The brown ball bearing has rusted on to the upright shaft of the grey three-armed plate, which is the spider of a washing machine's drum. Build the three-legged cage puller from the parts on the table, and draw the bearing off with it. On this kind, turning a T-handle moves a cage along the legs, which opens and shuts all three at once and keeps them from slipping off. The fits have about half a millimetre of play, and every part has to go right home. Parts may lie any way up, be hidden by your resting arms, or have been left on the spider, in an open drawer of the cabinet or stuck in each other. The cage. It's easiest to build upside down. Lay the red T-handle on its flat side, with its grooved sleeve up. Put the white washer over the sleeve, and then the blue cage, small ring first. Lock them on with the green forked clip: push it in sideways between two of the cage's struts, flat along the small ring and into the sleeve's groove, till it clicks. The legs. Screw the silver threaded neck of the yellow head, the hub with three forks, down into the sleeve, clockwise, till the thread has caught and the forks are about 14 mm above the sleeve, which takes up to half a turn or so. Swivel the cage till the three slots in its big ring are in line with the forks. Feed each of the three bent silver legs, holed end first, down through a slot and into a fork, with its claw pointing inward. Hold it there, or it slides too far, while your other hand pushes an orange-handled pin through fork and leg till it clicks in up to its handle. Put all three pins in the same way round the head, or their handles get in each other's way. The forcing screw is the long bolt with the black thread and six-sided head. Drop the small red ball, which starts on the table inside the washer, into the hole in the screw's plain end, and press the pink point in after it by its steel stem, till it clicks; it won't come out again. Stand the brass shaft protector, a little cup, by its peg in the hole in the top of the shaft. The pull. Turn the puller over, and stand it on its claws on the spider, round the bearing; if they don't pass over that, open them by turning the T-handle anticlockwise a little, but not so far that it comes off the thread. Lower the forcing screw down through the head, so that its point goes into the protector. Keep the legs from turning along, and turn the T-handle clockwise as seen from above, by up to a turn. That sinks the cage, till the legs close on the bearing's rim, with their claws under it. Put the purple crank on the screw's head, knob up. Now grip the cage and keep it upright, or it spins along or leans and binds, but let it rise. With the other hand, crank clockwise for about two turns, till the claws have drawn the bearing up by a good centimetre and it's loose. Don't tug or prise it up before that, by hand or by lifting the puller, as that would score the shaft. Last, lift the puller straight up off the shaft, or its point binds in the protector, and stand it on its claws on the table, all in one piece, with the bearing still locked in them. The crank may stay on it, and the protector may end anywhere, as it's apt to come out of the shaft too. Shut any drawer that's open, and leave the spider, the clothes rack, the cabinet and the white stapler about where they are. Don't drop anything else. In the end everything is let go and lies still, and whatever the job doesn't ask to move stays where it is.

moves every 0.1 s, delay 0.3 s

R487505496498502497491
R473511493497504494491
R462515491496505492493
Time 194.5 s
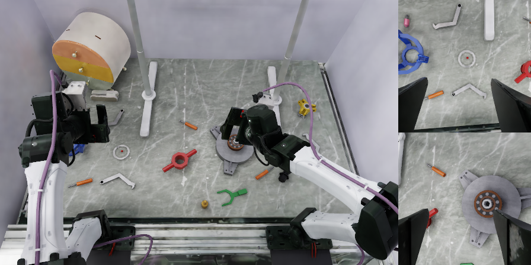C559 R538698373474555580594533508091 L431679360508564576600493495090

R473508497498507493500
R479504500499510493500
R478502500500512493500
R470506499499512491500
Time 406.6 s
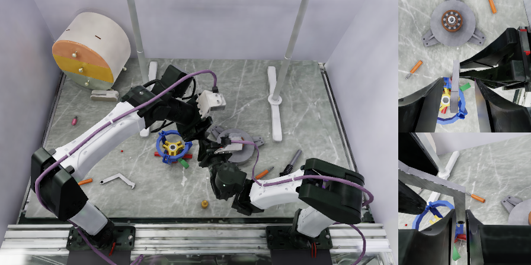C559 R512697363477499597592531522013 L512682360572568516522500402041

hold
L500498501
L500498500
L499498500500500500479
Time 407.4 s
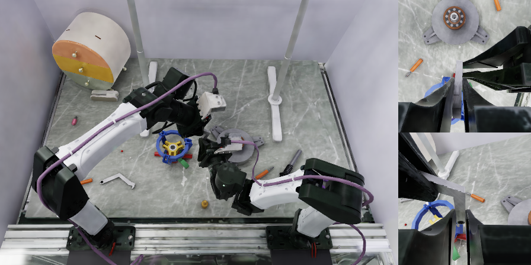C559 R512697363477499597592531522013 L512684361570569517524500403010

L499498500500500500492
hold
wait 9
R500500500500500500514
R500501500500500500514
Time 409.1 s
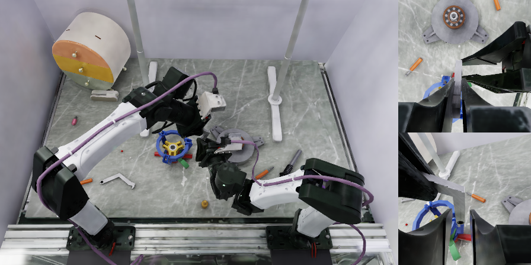C559 R512697363477499597592531523025 L511684361570569517524500403009

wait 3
R502501492
R504501484
R506501478
R510500476
R512499480
R512499485500503501500
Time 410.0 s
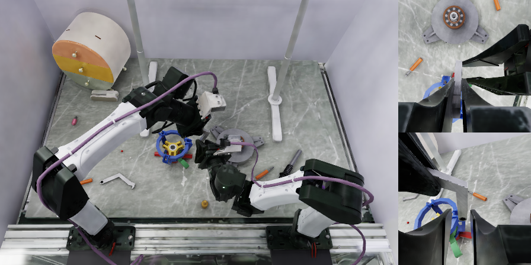C559 R511697360475499597592531524026 L511684361570569517524500403009

R512501488500503500500
R511502490
R510502490
R509502490
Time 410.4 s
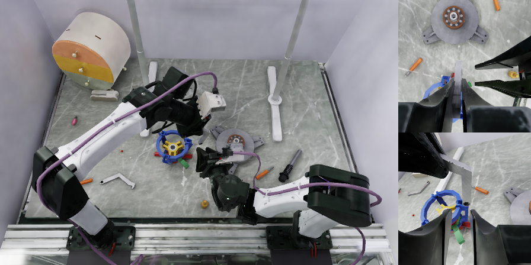C559 R512696354474499597591532525026 L511684361570569517524500403009

R509502490
R509502492
R508502495
R508502498
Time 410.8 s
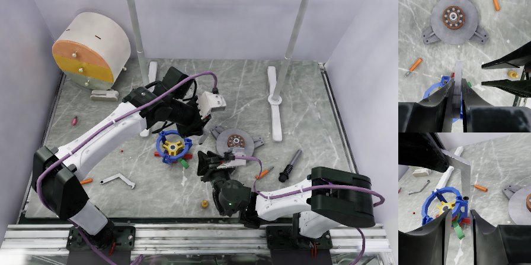C559 R513696351475499597591532524026 L511684361570569517524500403009

R507502499
R507503499
R506503499
R505502499
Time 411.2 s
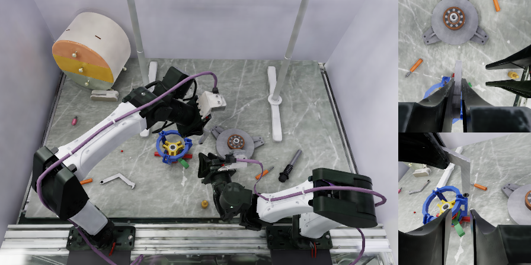C559 R513696350476498597591533524026 L512684361570569517524500403009

R503501499
hold
hold
hold
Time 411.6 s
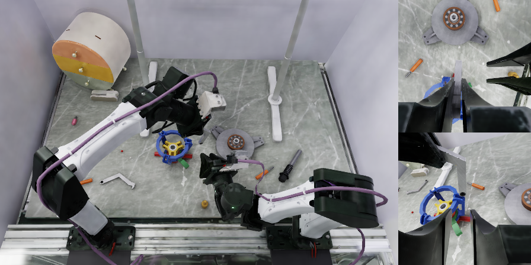C559 R515696349476499597592532523026 L512684361570569517524500403009

hold
hold
hold
hold
